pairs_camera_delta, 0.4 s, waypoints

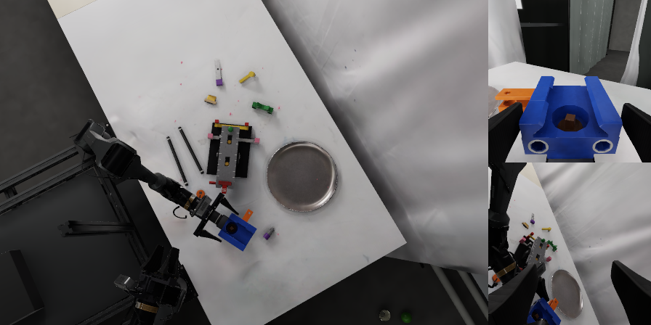R -208 238 1041, 27 -90 33, 64 -9 -77, 75. L -59 212 1308, 84 54 -1, -54 83 -13, 99. Camera 1442, 0 -16 -99

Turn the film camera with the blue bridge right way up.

R: position x=+0 y=+0 z=+0 grip=+1 | L: position x=+8 y=+6 z=+5 rotation rx=+0.3 ry=-0.9 rz=+0.0 grip=+1
